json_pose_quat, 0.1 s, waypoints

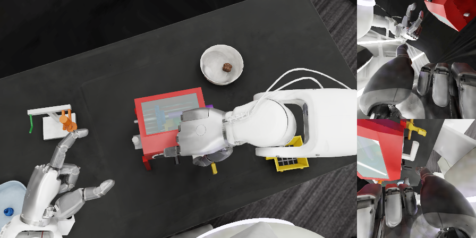R 366 -21 223, 6 17 -98, -64 -75 -17, 35, tips -53 -73 199, -48 -115 199, -24 -75 100, -4 -78 94, 14 -85 84. L 406 149 298, 15 -98 -14, 96 11 27, 91, tips -62 47 199, -63 155 198, -22 76 100, -2 78 94, 15 87 84. Camera 225 53 964, 29 -11 -95, -37 -93 0
{"right": {"position": [0.366, -0.021, 0.223], "rotation": [0.089, -0.936, 0.341, 0.000], "gripper": 0.035, "thumb": [-0.053, -0.073, 0.199], "index": [-0.048, -0.115, 0.199], "middle": [-0.024, -0.075, 0.100], "ring": [-0.004, -0.078, 0.094], "little": [0.014, -0.085, 0.084]}, "left": {"position": [0.406, 0.149, 0.298], "rotation": [0.552, 0.567, 0.498, -0.353], "gripper": 0.091, "thumb": [-0.062, 0.047, 0.199], "index": [-0.063, 0.155, 0.198], "middle": [-0.022, 0.076, 0.100], "ring": [-0.002, 0.078, 0.094], "little": [0.015, 0.087, 0.084]}}

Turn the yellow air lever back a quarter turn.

{"right": {"position": [0.362, -0.030, 0.215], "rotation": [0.125, -0.934, 0.334, 0.000]}, "left": {"position": [0.406, 0.149, 0.297], "rotation": [0.552, 0.569, 0.496, -0.354], "gripper": 0.093, "thumb": [-0.062, 0.048, 0.199], "index": [-0.063, 0.154, 0.198]}}
